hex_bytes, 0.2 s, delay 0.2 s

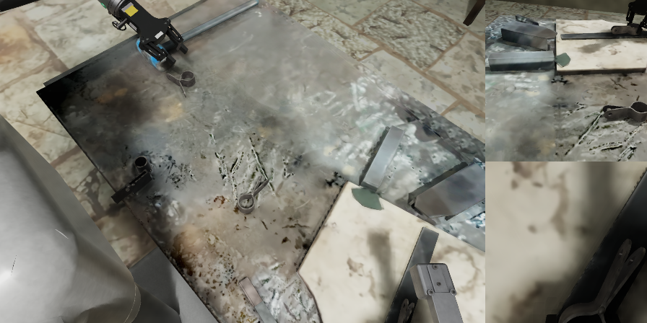R 261 643 25, 1 94 33, 100 0 -3, 36. L -147 515 577, 74 47 -48, -54 0 -84, 36. Camera 689, 0 86 50, 100 0 0

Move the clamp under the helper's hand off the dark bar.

97F6B68958CC8085E1FFF8008008008008008007BC
